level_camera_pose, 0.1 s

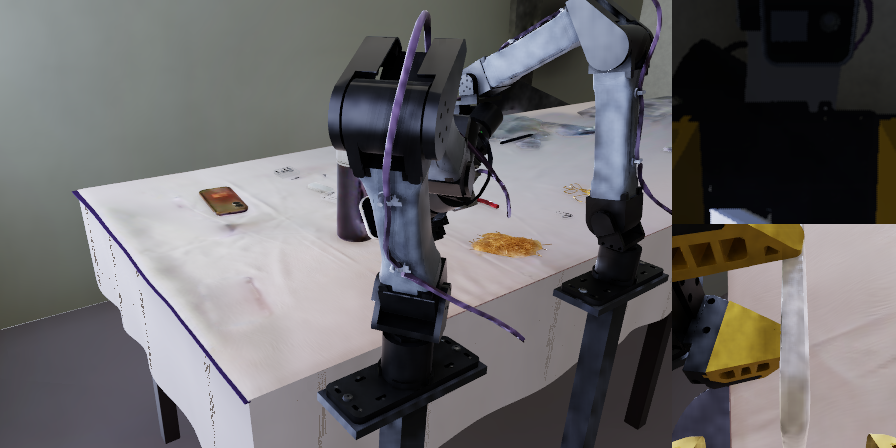R 183 291 930, -59 49 -64, -38 53 75, 45. L 117 326 869, -23 49 84, 30 86 -42, 76. Camera 448, 0 38 93, 100 0 0
R546573483441549436462553575045 L529581467477549584530586458076

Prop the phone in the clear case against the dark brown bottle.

R542574481438549438462551577045 L529581467477549584530586458055
